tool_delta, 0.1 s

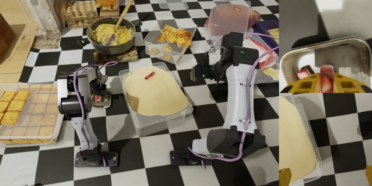R 302 535 452, -1 89 46, 100 -1 3, 94. L -217 804 530, 5 99 14, 98 -2 -20, 14. Camera 842, 1 83 56, 100 -2 0

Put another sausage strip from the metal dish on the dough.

R500500500500500500501 L506500476501505500497
